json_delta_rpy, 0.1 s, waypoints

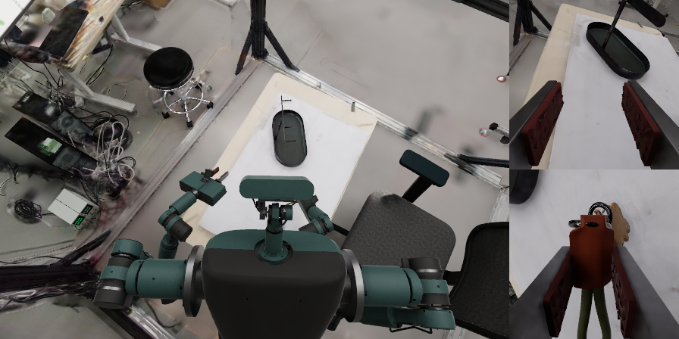R 294 -132 96, 47 18 -87, -72 -50 -49, 19. L 367 185 216, 71 -51 -48, -45 -86 25, 36. Camera 49 35 1185, 33 2 -95, 3 -100 -1

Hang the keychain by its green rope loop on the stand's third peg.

{"right": {"position": {"x": 5.5, "y": -8.2, "z": 7.1}, "rotation": {"roll": 14.0, "pitch": -2.0, "yaw": -15.7}, "grip": 0.00}, "left": {"position": {"x": 1.5, "y": -39.4, "z": 5.9}, "rotation": {"roll": 0.5, "pitch": -0.5, "yaw": -5.0}}}
